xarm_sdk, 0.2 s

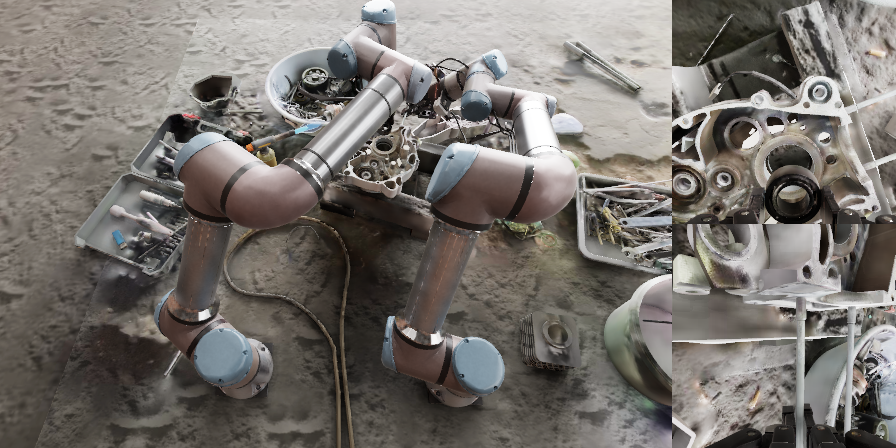R 780 -175 196, 21 64 -74, 23 71 67, 8. L 634 -93 281, -13 -16 -98, 78 -63 0, 44. Camera -112 14 1028, 49 3 -87, 3 -100 -1
right.set_servo_cartesian([780.1, -174.6, 196.4, 137.8, 0.3, 162.1])
right.set_gripper_position(79)
left.set_servo_cartesian([634.2, -93.2, 281.0, -180.0, 11.6, 50.9])
left.set_gripper_position(423)

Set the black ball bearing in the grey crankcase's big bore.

right.set_servo_cartesian([780.2, -174.6, 196.4, 137.8, 0.3, 162.1])
right.set_gripper_position(2)
left.set_servo_cartesian([628.8, -104.3, 273.7, -180.0, 11.6, 49.9])
left.set_gripper_position(35)
